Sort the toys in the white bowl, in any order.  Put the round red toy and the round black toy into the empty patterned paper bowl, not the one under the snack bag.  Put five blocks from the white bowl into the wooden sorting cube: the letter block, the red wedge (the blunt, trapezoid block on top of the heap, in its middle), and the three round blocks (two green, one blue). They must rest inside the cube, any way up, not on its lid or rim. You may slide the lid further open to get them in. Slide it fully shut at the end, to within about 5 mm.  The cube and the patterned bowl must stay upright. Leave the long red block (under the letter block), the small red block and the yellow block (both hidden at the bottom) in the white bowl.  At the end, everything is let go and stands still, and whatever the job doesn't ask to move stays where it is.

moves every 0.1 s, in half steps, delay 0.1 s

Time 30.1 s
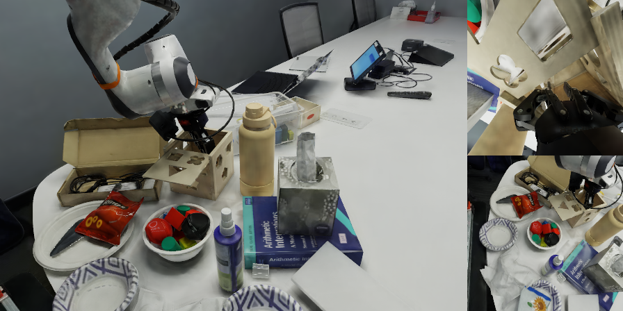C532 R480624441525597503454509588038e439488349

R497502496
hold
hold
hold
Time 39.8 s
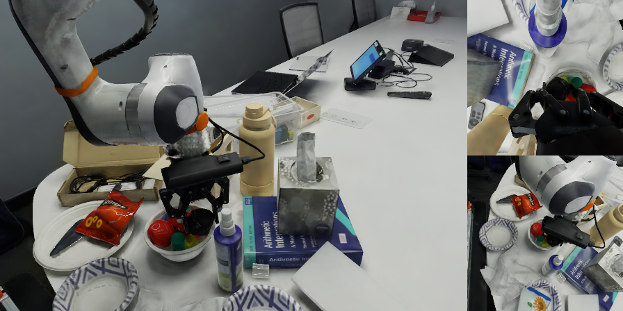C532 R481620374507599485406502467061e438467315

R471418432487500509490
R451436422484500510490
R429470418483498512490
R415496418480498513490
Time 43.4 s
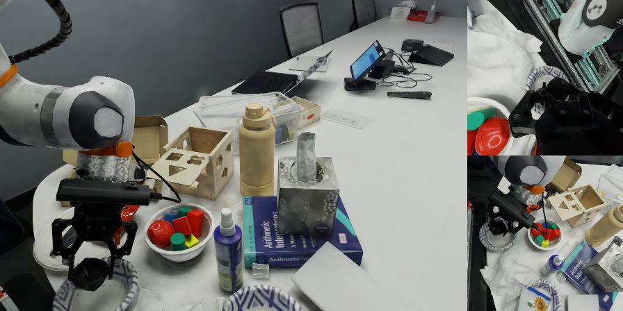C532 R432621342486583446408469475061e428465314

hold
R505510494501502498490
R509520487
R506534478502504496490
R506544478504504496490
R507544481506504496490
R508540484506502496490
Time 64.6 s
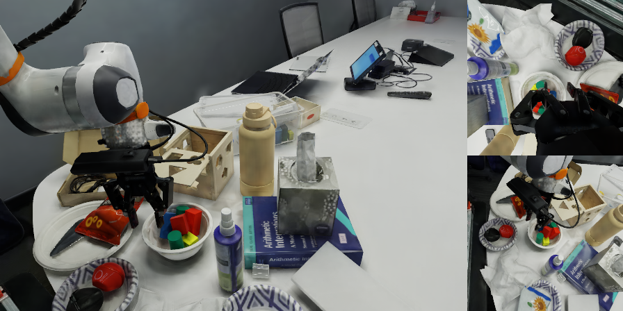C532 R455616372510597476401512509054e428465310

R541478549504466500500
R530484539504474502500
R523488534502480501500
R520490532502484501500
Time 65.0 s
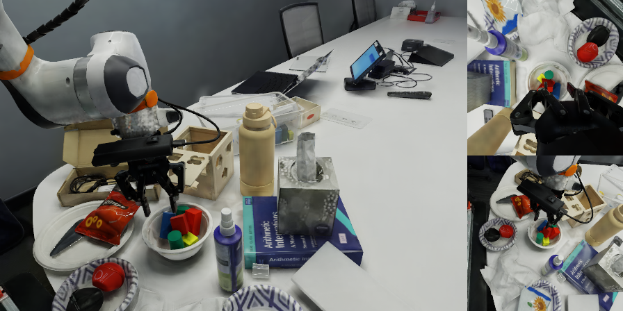C532 R460613377512597480401511494054e429465310

R519492529502488501500
R517494529502490501500
R517496529502490501500
R517496529502490501500
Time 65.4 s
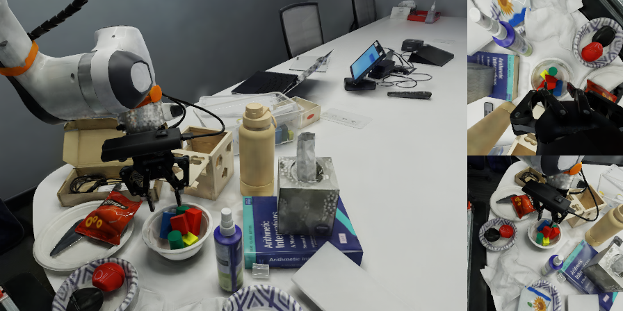C532 R462611379513597482401511489054e429465310

R517498529500490500500
R513500524500494500500
R508502520
R505504516
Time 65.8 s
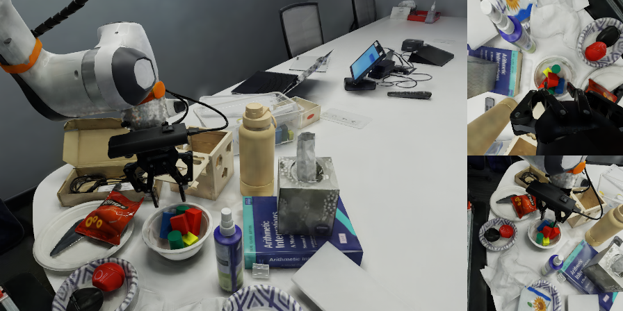C532 R464610381514598483402511485054e429465310

R504506515
R504506515
R504506515
R503506513
R502504510
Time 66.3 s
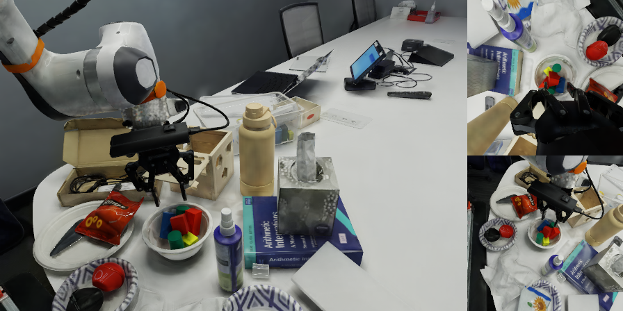C532 R464611382514598483402511485054e430465311

R500502504
hold
hold
R499496497
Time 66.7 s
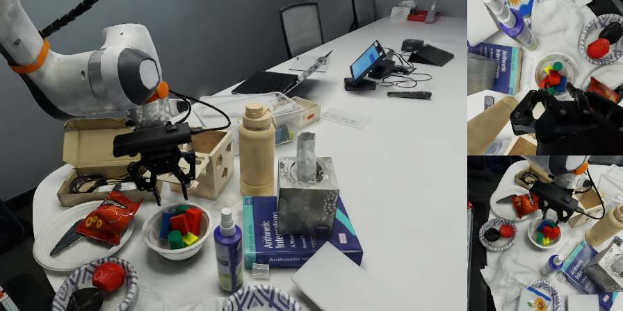C532 R465611383513598483402511485054e431465312

R499496497
R499496497
R497496496
R497496496
R497496496
R497496496
R497496496
R497496496
R497496496
R497498496
R498498495
R500500496
hold
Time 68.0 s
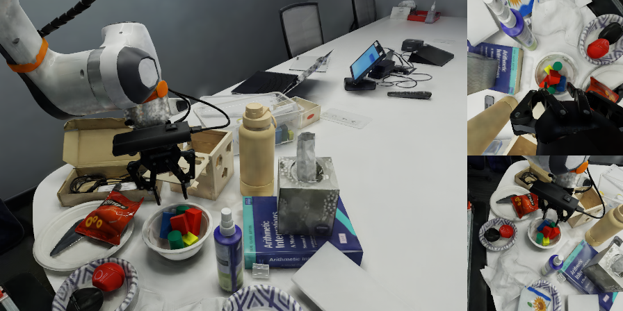C532 R464611383514598483402511484054e430465312

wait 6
R502512496
R505524494
R509540491
R510548494504500500500
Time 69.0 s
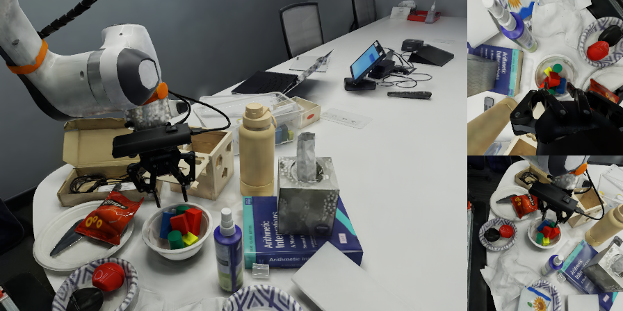C532 R465612381514597481402511484054e431465312

R507548499
R505548503
R506544505
R507542508
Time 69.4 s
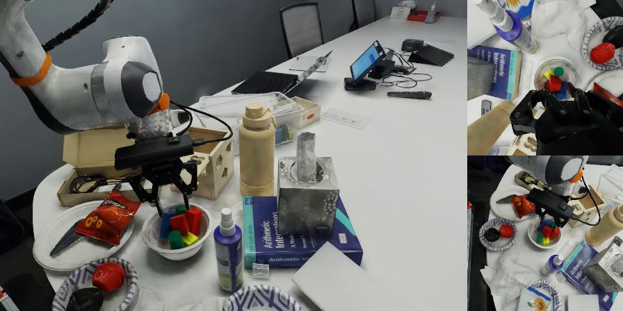C532 R466617379515597482402512483054e432466315

R506540510
R506534510
R505532509
R504532506
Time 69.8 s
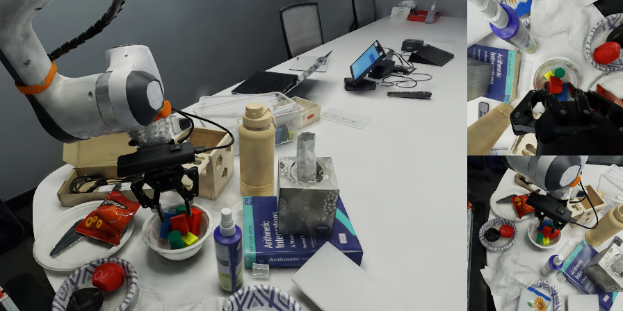C532 R466620379515597482402512483054e434467317

R504532504
R504528506
R503524508
R504520511
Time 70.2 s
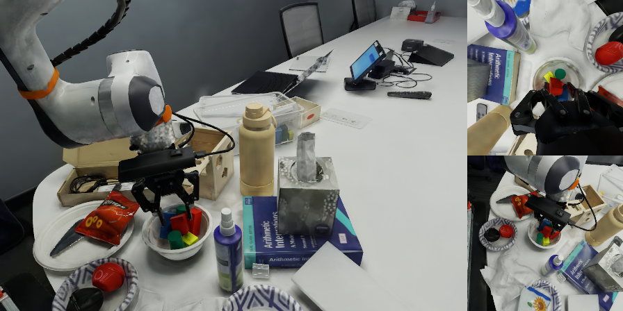C532 R466622378515597482402512483054e434467318

R504516511
R504516511
R503514508
R504512504
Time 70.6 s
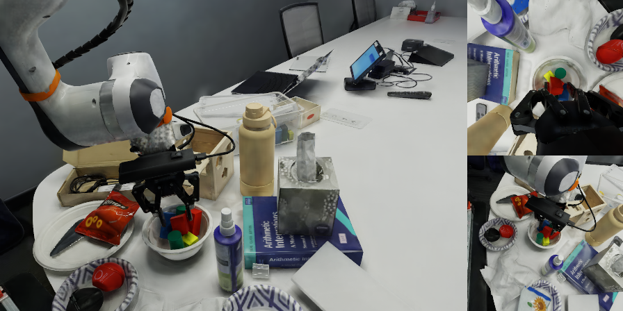C532 R466623379514598484402512484054e435468319

R503506504
R502502505500502500460
R499498506500500500460
R499496506500500500460
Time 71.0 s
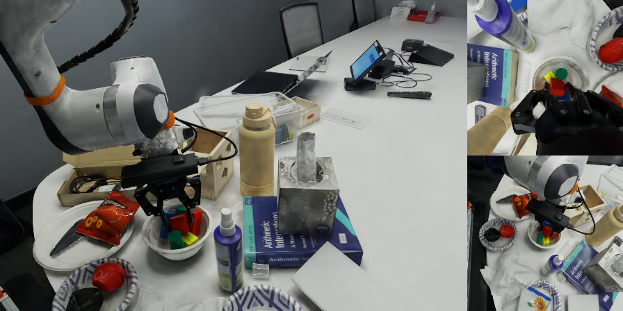C532 R467624379514598484402511485042e436468320

R498496504498500499460
R500498500498500499467
R501498498498500499469
R502498496498500499469
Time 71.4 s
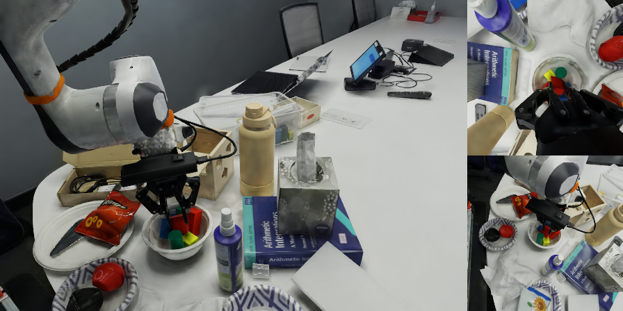C532 R466624380514598484402511485031e436468320

R502498496498500499469
hold
hold
hold
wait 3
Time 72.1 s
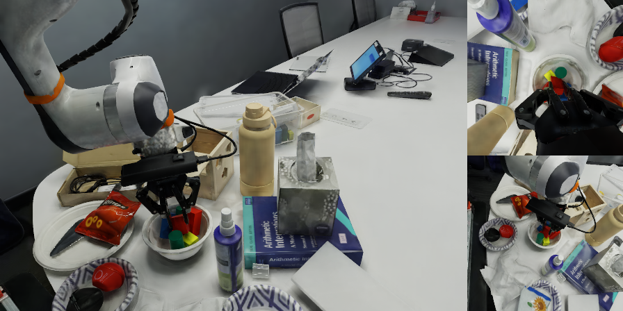C532 R467624379514598484402512485031e436468320

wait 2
R499482502
R496464503
R495432506
R491406509
R489376522501510503490
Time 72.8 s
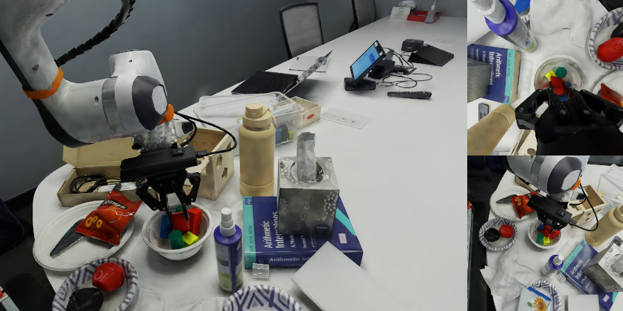C532 R467619380515597482402512486031e434467316

R487356531500518504490
R486356551498530508490
R483368567497538510490
R482400582498544513490
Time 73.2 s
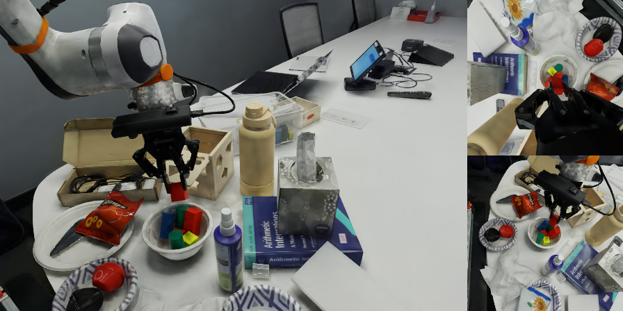C532 R468598386512597479401512499031e429464309

R484430592497546514490
R486464578496536512490
R489486586496538513490
R492498594495542515490
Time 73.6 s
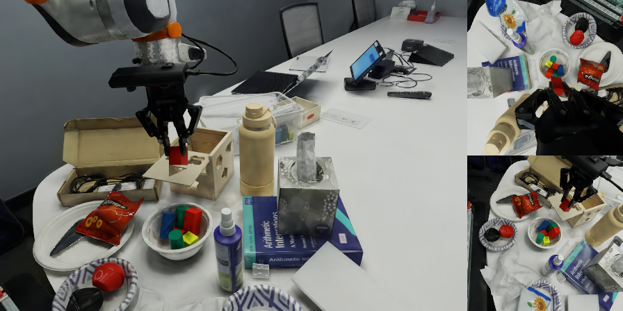C532 R468587396505597477402509519031e430465311

R491504582496534513490
R498506590496536513490
R504508596497540514490
R502506581498534513490
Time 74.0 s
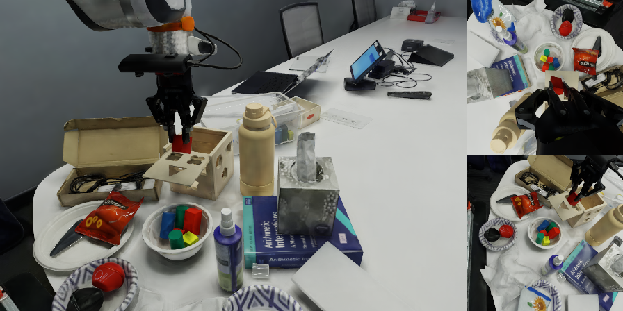C532 R468586406496597475407506537031e434468320

R510510588498536513490
R512512593497540514490
R509512582498534513490
R514518589500536513490
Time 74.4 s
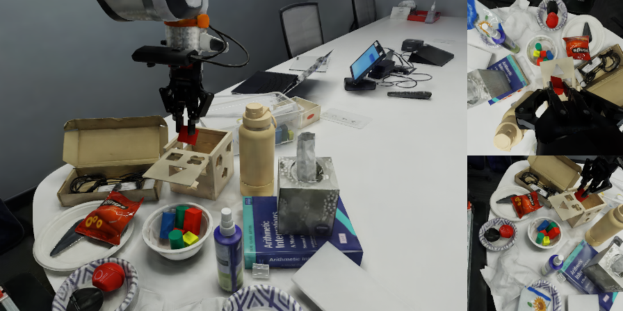C532 R471586417488596476416503554031e439473329

R516522595500538513490
R514520589500536513490
R517522588500532513490
R515522583501528512490
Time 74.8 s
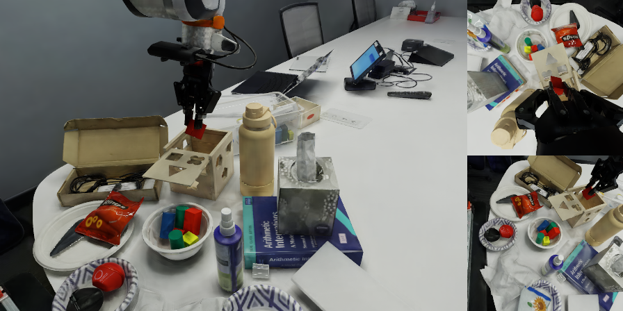C532 R474588427481596478426501567031e444480337

R514520576501524512490
R509518567502520510490
R507516559502516510490
R504512551503514508490
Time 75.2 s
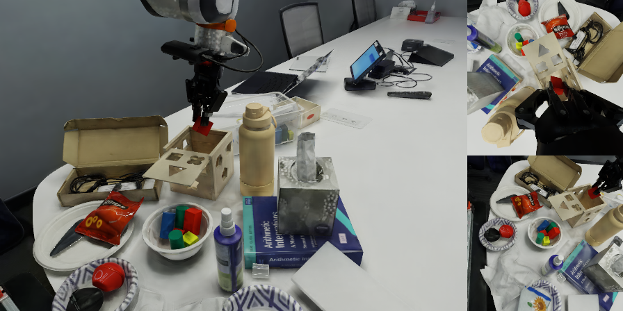C532 R476590435477595480434499575031e447486344

R501510543503512508490
R499510538503510508490
R499510533501508507490
R499510533501508507490
